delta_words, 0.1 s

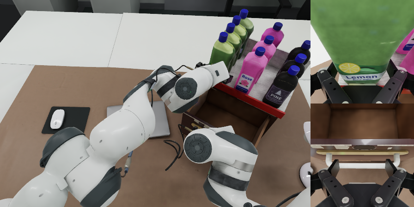R 217 750 393, 35 80 49, 81 1 -58, 88. L 267 656 675, 52 47 71, 81 -1 -59, 88. Camera 924, -1 80 60, 100 1 0

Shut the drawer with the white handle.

R right 0 tipaway 0 L left 8 down 8 near 5 tipnear 1 tipleft 1
